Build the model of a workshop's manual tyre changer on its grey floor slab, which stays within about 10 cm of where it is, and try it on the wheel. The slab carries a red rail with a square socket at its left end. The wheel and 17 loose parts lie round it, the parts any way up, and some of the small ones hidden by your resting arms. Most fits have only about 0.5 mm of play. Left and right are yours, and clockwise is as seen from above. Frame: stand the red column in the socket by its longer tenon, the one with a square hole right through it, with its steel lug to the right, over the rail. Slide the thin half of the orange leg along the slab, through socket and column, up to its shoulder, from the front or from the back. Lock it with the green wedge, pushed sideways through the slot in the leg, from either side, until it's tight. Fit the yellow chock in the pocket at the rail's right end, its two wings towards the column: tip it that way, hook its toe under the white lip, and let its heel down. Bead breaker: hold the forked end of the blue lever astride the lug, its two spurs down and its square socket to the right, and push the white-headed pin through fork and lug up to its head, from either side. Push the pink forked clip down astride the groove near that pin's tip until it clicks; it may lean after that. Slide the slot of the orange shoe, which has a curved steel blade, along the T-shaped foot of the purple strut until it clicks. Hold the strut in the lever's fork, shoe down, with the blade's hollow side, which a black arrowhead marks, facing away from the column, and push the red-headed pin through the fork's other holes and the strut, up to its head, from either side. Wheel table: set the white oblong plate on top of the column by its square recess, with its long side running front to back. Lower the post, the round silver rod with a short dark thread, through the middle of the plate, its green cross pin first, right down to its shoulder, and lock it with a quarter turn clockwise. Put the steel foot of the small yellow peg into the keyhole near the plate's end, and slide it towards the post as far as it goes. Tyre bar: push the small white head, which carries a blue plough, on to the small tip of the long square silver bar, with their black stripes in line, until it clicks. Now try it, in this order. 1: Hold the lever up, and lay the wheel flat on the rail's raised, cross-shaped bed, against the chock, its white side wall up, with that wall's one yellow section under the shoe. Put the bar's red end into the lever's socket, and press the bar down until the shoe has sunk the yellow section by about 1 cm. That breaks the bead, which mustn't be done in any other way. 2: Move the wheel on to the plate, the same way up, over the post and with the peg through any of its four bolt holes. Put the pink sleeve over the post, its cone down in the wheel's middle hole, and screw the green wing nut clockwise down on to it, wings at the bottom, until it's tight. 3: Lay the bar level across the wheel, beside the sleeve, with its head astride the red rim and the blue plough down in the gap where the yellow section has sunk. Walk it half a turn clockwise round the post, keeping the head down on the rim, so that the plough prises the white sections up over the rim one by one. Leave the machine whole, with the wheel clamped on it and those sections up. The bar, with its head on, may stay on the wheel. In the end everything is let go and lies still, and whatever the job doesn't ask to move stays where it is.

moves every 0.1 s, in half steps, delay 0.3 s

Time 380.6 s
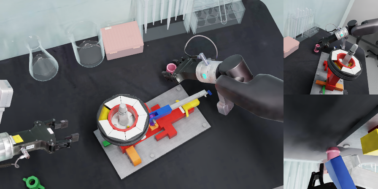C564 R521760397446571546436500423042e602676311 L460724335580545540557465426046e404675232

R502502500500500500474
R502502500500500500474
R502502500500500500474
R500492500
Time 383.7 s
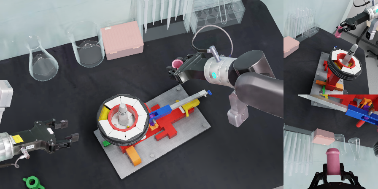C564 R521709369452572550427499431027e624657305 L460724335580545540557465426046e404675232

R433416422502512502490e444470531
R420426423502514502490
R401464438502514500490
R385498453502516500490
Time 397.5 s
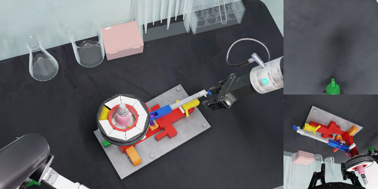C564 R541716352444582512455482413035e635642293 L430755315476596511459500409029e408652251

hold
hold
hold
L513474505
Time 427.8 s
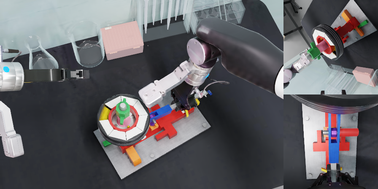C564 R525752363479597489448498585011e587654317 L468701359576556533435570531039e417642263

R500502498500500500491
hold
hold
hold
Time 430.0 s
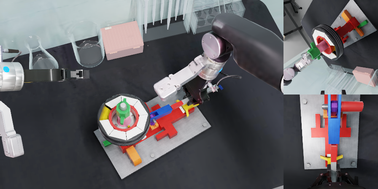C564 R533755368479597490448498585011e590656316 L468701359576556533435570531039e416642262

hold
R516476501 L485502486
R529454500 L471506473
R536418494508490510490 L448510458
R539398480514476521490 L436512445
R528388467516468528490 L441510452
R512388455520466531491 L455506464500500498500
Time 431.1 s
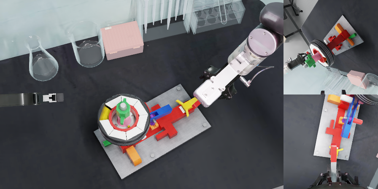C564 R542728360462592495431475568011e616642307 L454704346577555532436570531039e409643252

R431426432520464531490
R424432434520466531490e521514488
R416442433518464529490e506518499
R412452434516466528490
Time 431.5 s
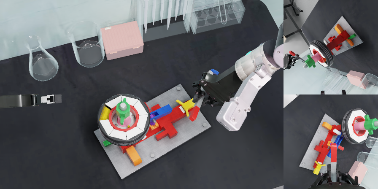C564 R530708345440580494425447539011e627640299 L453704346577555532436570531039e409643251

R406462433518464529490
R402470434518464530490
R425482449513468525490
R448492464512472521490
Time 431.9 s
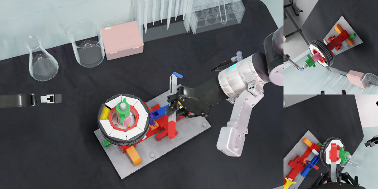C564 R512698332427567488432428511011e627642300 L453704346577555532436570531039e409643251

R474496486508486512490 L518488494487494505484
R491500494 L536476485473490511484
L572448471466492513489
L594434461464490515500
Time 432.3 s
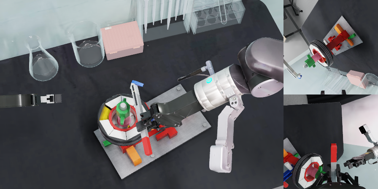C564 R501695325421558479442419493011e623644304 L453704346576557532435570529036e409641251

L608430454464492515500
L605436451463492519500
L611448452461492520500
L615458453462492523500
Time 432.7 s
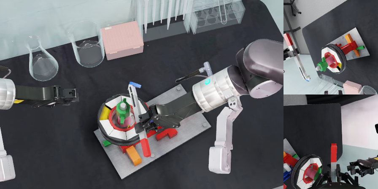C564 R500695324421557479443418492011e623645304 L470693340568570523428569501023e416627252

L588498470476496517500e558458527
L562530487491500512500e503518523
L537526492
L518508492
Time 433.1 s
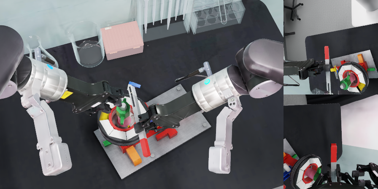C564 R500695324421557479443418492011e623645304 L490685333557582509420557482023e429610256

L505502497
L503502497
L503502497
L503502497
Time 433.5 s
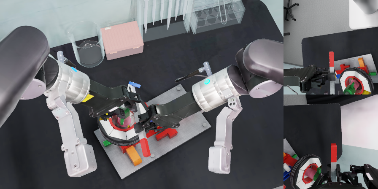C564 R500695324421557479443418492011e623645304 L495689332557582507420557480023e430612258

L503502497
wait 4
L506508501
L512516501
L510514500e482526506
L508512500e476534507
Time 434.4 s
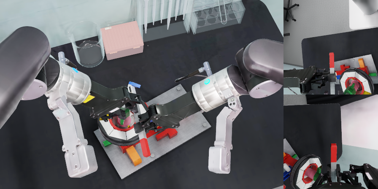C564 R500695324421557479443418492011e623645304 L495689332557582507421557480023e429613258

L510510502
L510512500
L508512500e487522505
L510512500e486526507
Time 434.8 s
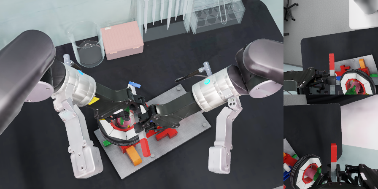C564 R500695324421557479443418492011e623645304 L497692332557582507420557480023e427617260

L510512500
L506508499
L502504500500498500478
L502500502500498500478
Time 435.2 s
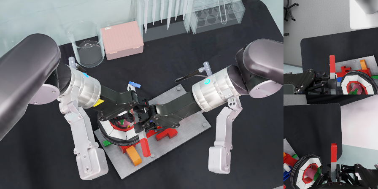C564 R500695324421557479443418492011e623645304 L499694332557582507420557480023e425620261

L500500500500500500489
L500500500500500500491
L500500500500500500491
L500500500500500500491
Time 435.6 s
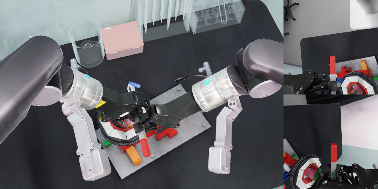C564 R500695324421557479443418492011e623645304 L500695332557582507421557479010e425620261

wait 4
R500500500500500500514
R500500500500500500509
R500500500500500500506
hold
hold
hold
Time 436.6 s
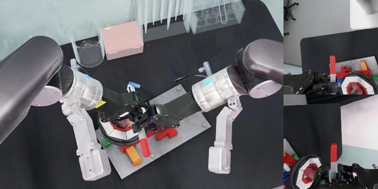C564 R500695324421557479443418492019e623645304 L499695332557582507421557479010e425620261

R508494502
R515490505
R523482507
R527478508
R529478508
R529478508
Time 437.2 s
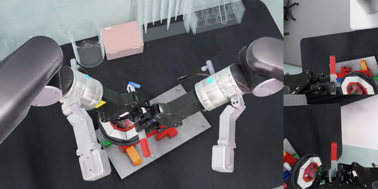C564 R502693325421557478443418492019e624644303 L499695332557582507421557479010e425620261

R517486506
R505494503
hold
hold
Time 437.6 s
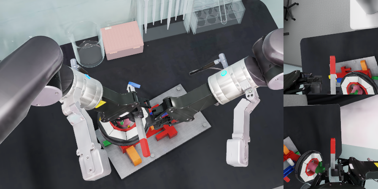C564 R507690326421557479443418492019e627644300 L499695332557582507421557479010e425620261

R524500513496504499500
R545502528492506500500
R568518554476520505500
R581536569462530506500
R590554577454536504500
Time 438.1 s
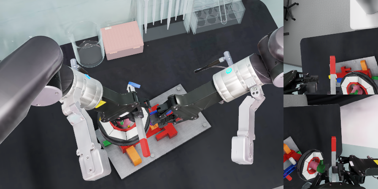C564 R510689328421557478443418494019e629644299 L499695332557582507421557479010e425620261

R585554578454536506500
R584558575451536508500
R584560575452538506500e506538499
R579558570450538505500e504538499
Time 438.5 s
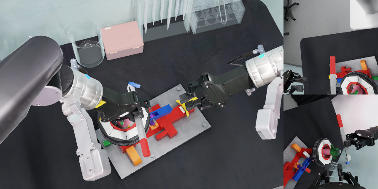C564 R528696343413545482451419533019e634649296 L499695332557582507421557479010e425620261

R572552567449540507500
R550542544458532503500
R530530523469524503500
R512512509483512502500
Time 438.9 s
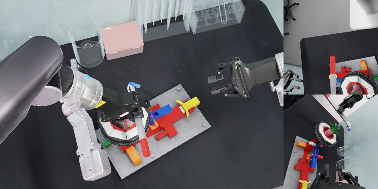C564 R544706358406534492471436572019e635654295 L499695332557582507421557479010e425620261

R506508501
hold
hold
L494492499
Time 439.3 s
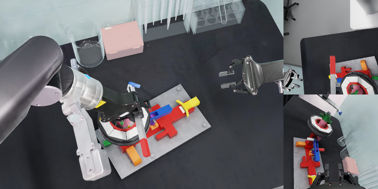C564 R547709360405532497480447582019e635656295 L499695332557582507421557479010e425620261

L488484499
L487488501
L491496502
L494500501
L496502501
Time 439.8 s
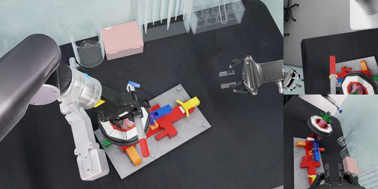C564 R547709360405532497480447582019e635656295 L499693332557582507421557480010e425620261

L496502501
L496502501
L496502501
hold
L497502503500498500491e500500500
L497502516500492502491e505498503
L495504534501484506491e510496508
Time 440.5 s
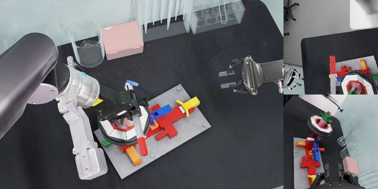C564 R547709360405532497480447582019e635656295 L498693332557582507421557480010e425619261

L492506547502478509491e518492512
L488506557500470510491e523490515
L478506563499464514491e529488519
L475504568499458514491e535486520
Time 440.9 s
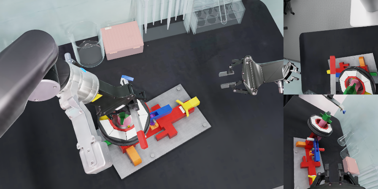C564 R547709360405532497480447582019e635656295 L497693338553583514422555471010e427618262

L469504567497454516491e538486523
L464504564494450517491e544486524
L463502556492446517491e546486524
L462500545490444516491e550486523
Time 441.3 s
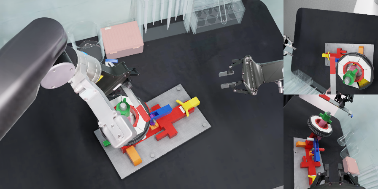C564 R547709360405532497480447582019e635656295 L491695351538589526430546446010e433616266

L464496533489444514491e553486522
L469492520487442514491e553488520
L478490507485442513491e555490520
L493490496484444509491e555492518
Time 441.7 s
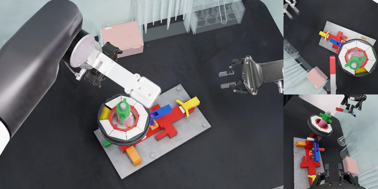C564 R547709360405532497480447582019e635656295 L483695361517594530455534418010e443614270

L503488486483446504491e554492516
L512486480483448502491e552494513
L522484476485450503491e551494511
L533486472485456501491e549496509
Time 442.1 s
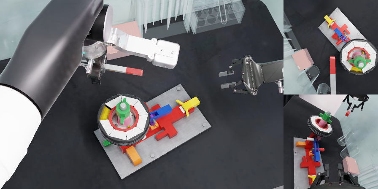C564 R547709360405532497480447582019e635656295 L480694359500598520493520402010e453612274

L538486474486460497491e545498508
L538486475488464497491e540498507
L535486479490470498491e534500503
L534490483491478496491e528500504
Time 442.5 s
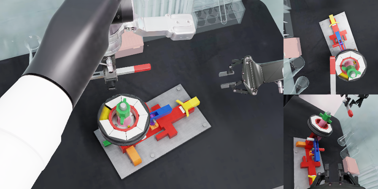C564 R547709360405532497480447582019e635656295 L486691353497600507527508404010e462611275

L527492487495484497491e520500502
L516496493498490500491e512500501
L507498497e506500499
hold
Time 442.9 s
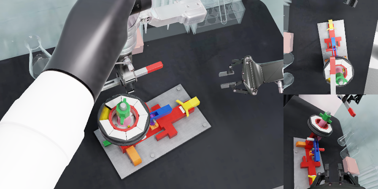C564 R547709360405532497480447582019e635656295 L492689349499600500544500410010e468611276

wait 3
L501526513
L501554525
L502562521
L502564521e487556532
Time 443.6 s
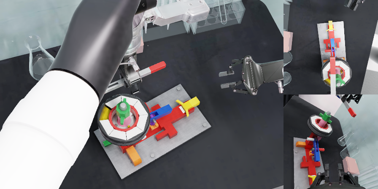C564 R547709360405532497480447582019e635656295 L493689349499600500545501411010e469612277

L502566527e487566534
L510562519497500495491
L506562522
L505562526
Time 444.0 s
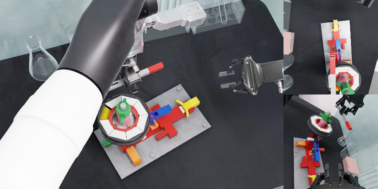C564 R547709360405532497480447582019e635656295 L493702355498600500545501411010e469622283

L502558521
L501536513e497544514
L506520491e478518506
L520514474497498493491
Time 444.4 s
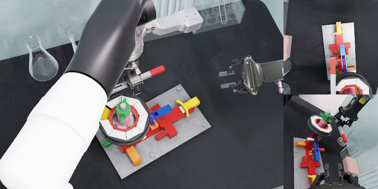C564 R547709360405532497480447582019e635656295 L494713360499600500545500411010e469631287

L514510474
L507504487
L504502489
L504502489
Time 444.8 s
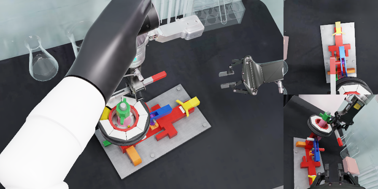C564 R547709360405532497480447582019e635656295 L496716357499600499546500411010e467634288

L507504487
L507504487
L507504485
L505502487
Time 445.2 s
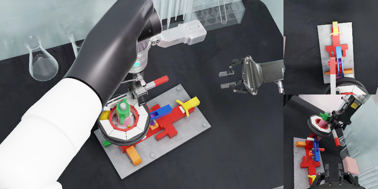C564 R547709360405532497480447582019e635656295 L497717355499600499546500411010e465633287

L504502493
hold
hold
hold
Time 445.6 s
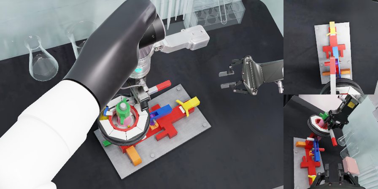C564 R547709360405532497480447582019e635656295 L498718353499600499545500411010e463632287

L502500498
L505498495502498498491
L505502497
L502502498
L500506498
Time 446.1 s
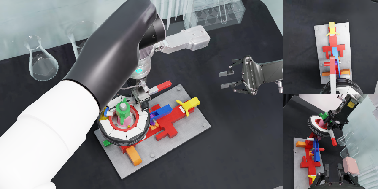C564 R547709360405532497480447582019e635656295 L499718352499600500546500411010e463632287

L500508498
L500508498
L500508498e504494499
L500508500e506494499
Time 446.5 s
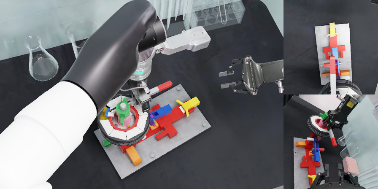C564 R547709360405532497480447582019e635656295 L499718352500600500546501411010e462632287

L498506502
L500506500
L500506500
L500508498
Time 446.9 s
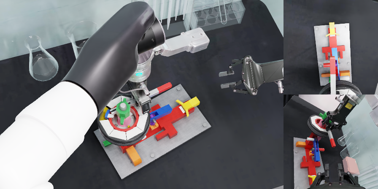C564 R547709360405532497480447582019e635656295 L499720352500600500546500411010e463632287

L500508500
L500506498
hold
hold
